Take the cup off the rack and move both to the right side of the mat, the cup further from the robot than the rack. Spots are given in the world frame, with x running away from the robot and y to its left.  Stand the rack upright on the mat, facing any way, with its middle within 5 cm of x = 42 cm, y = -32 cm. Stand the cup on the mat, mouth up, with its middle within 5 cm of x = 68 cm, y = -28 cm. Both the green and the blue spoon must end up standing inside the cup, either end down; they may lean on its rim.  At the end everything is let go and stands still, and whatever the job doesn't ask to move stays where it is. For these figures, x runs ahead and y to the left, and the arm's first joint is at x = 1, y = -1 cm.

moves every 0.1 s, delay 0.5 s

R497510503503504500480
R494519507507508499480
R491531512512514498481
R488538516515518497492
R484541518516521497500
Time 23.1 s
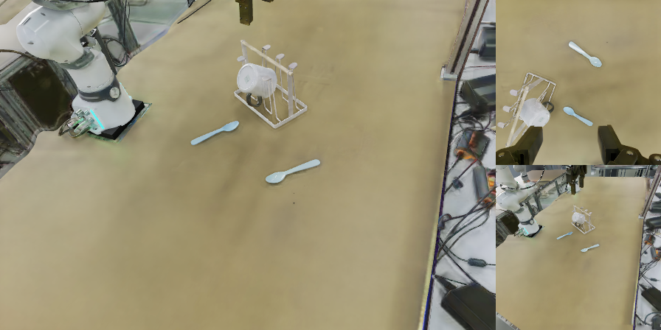C548 R494583418491599510448504415063e393524461

R481540520517522497500
R484526518512517497500
R484525519512517497500
R486526522513518496500
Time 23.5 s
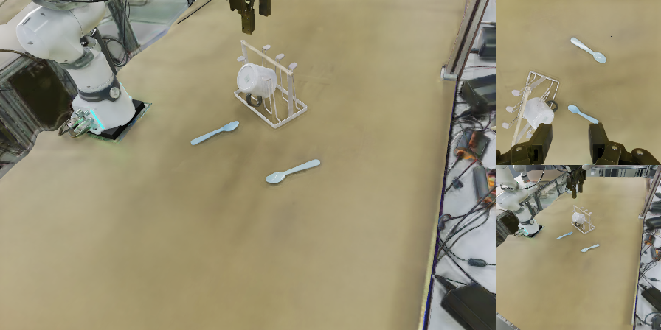C548 R493591420492598519441511420043e392523460

R489518519510515497500
R487523518511516497500
R487526519513518497500
R490519516510515497500
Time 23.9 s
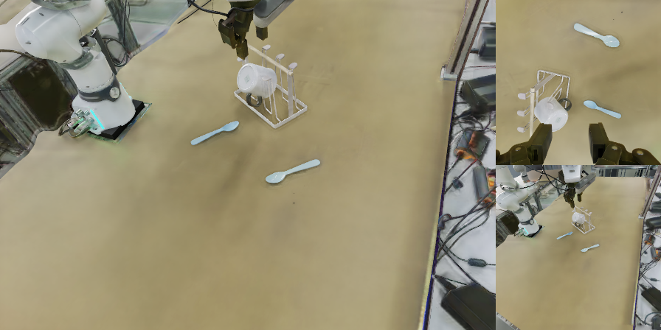C548 R489604422498594534429522433043e389522460

R487524516511517497500
R488526519513519497500
R490518516510515497500
R488522516511516498500
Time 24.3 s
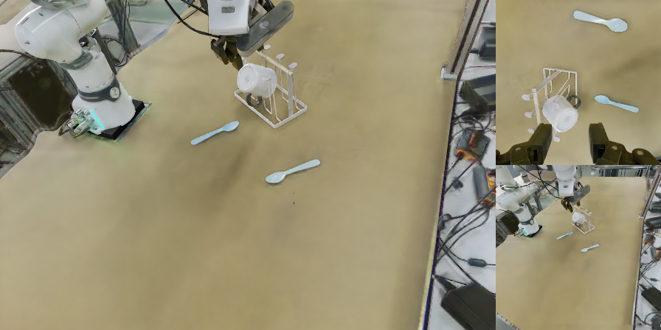C548 R486613427505589545421531447043e386521460

R489525518512518497500
R492517515510514497500
R489522515511515497500
R490525516512517496500
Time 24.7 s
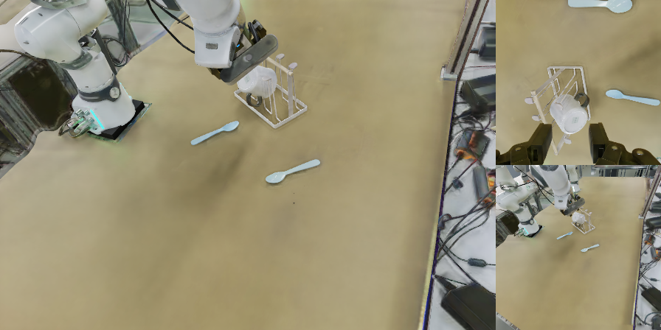C548 R483623430513583554415537464043e384521460

R493518513509514496500
R491524514510514496500
R492527515512516496500
R495520512509513496500
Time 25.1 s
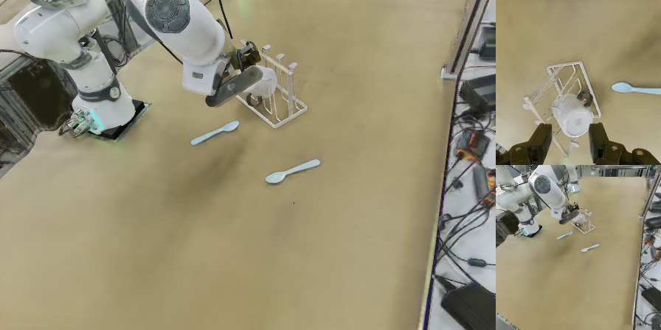C548 R480631434522577560411541481043e383521460

R493527511511514497500
R495531512512516497500
R498525509510513497500
R496531510510514498500
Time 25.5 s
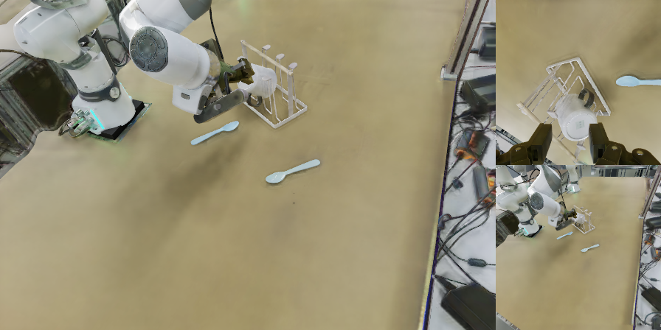C548 R477639438533569565410544499043e383521459

R498532511511516498500
R499526509509513498500
R499526510509512498500
R501523509508512498500
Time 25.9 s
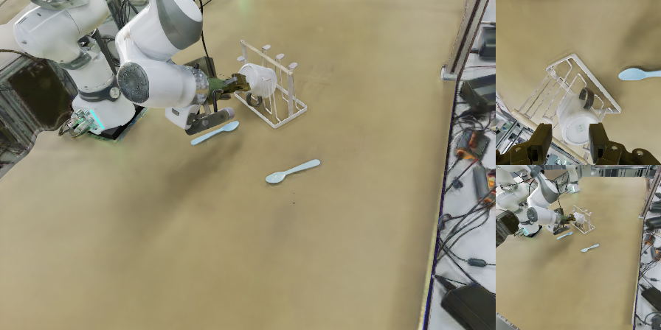C548 R475647442543560567412545517043e384522457

R502521508508512497500
R501518508507510498500
R502515507506508498500
R503510507506507498500
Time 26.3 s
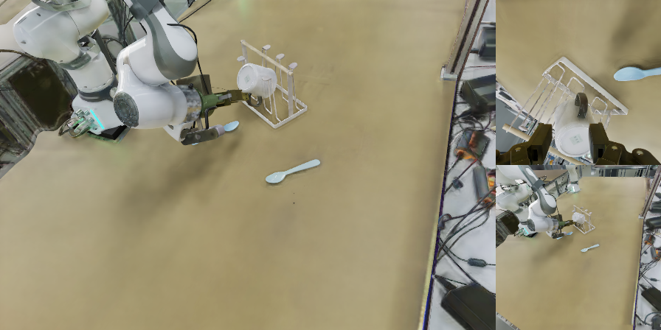C548 R473656446552552567416543533043e389524453

R504507507505506497500
R504505506505506497500
R504505506504506497500
R504505506504505497500
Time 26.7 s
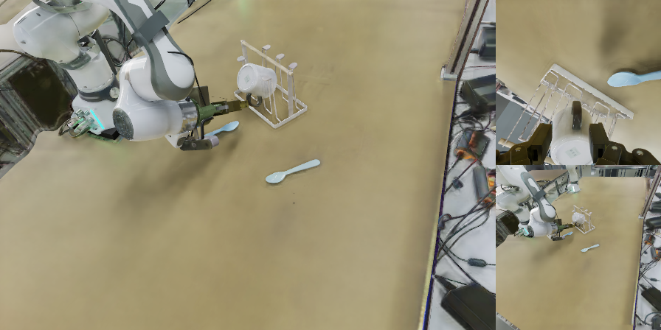C548 R473663448559548565420540544043e393527450

R504504506503505498500
R503501505503504498500
R503499504502503498500
R503497503501502498500
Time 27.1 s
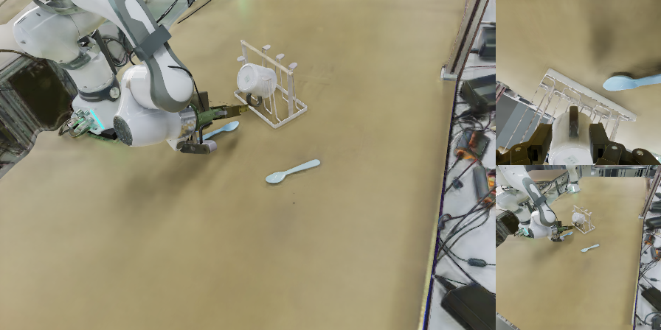C548 R473666449563544564422539549043e395528448

R504496502501502497500
R504496502501502497500
R504496502501502497500
R503497502
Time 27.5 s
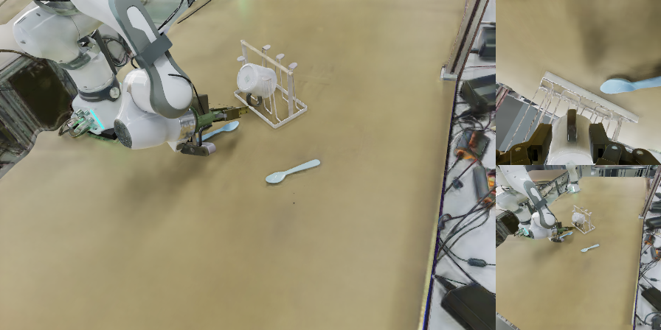C548 R473668450564543563423538552043e397529447

R503497502
R502498502
R502498502
R502499502
R501499502
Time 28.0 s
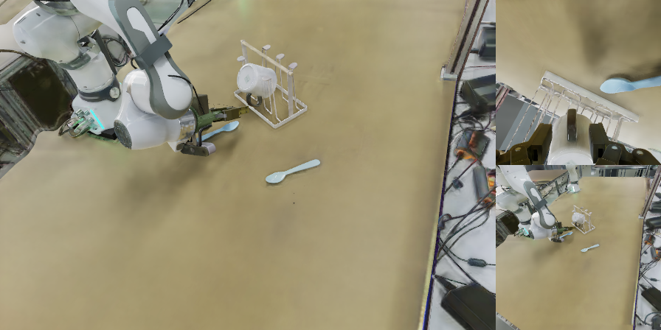C548 R474667450565542563424538553043e397530447

hold
hold
hold
R506503506
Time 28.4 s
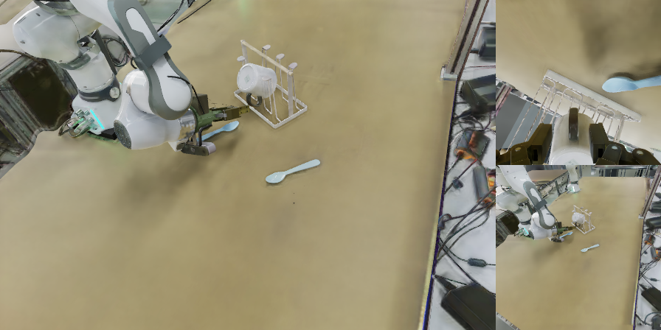C548 R474667450566541563425539554043e397530446

R512507512
R517511519499499501500
R518515521
R517516518498498502500
R516515514498498502500
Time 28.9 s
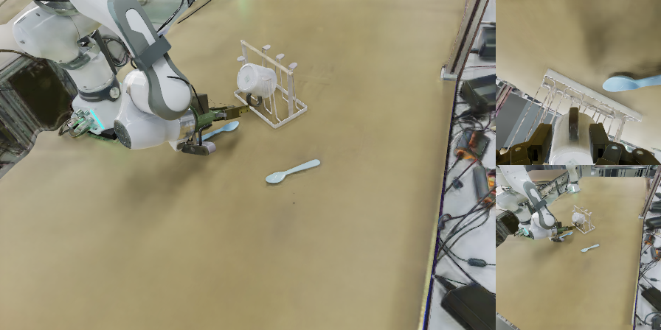C548 R474667451567541562426539554043e397530446

R515514509
R514512505
R513511504
R511510502
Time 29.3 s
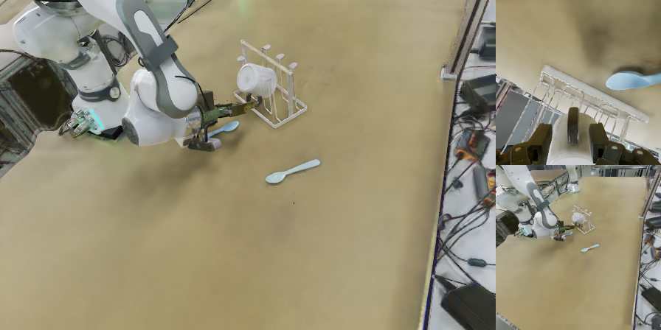C548 R479669457567539563426539555043e400531447

R510510503
R510510503
R511510504
R510509504
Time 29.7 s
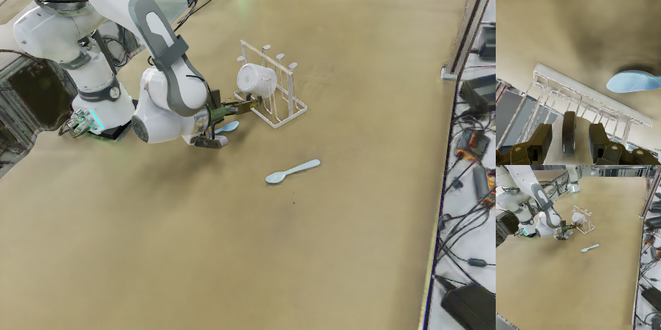C548 R482671460567539563426539554043e402532447

R509508502
R507507500
R506506499
R505506498
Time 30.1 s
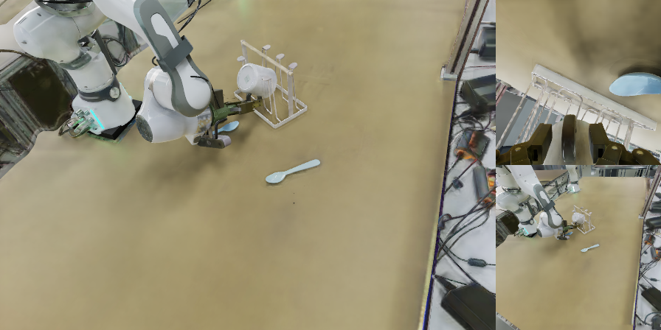C548 R483672462567539563426539554043e404533447

R505506498
R505506498
R505506498
R505506499
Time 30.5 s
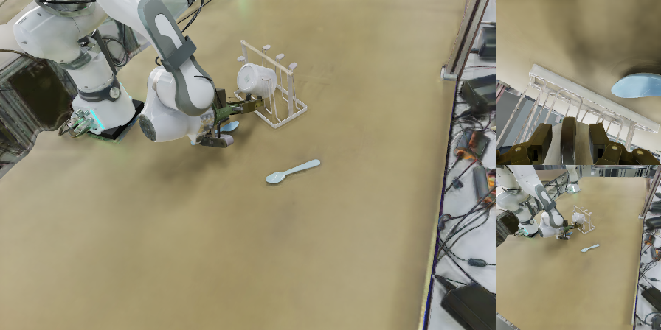C548 R484673463567539563425539554043e405534447

R504505499
R503503500
R501502499
R501502499
R501501499
R501501499500500501460
R501501499500500501460
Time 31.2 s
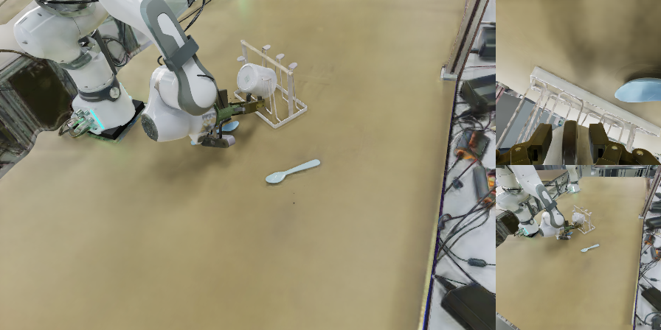C548 R485674462566541563425539553043e405534447

R501501499500500501460
R501501499500500501469
R501501499500500501480
R501501499500500501483
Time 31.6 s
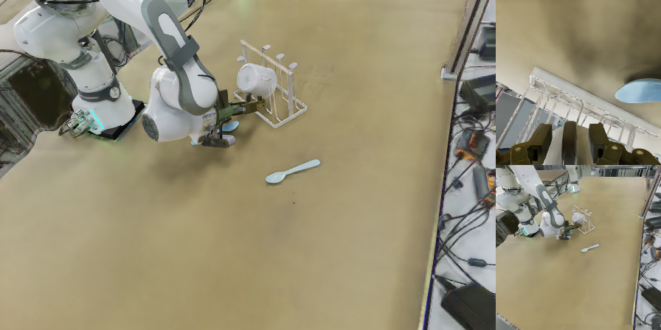C548 R485674463566541563425539553043e406534447

R501501499500500501483
R500501499500500501483
hold
hold
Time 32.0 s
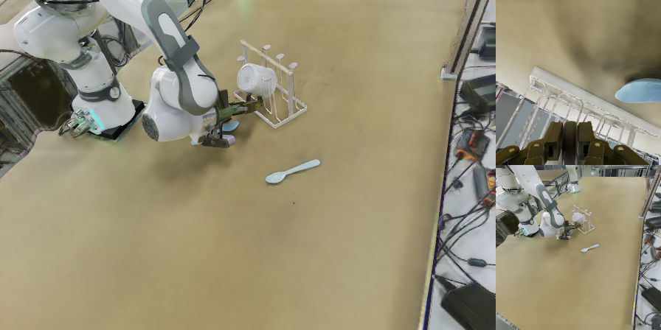C548 R485674462566541563425539553017e406534447

hold
hold
R499497499
R497492499
R493484496
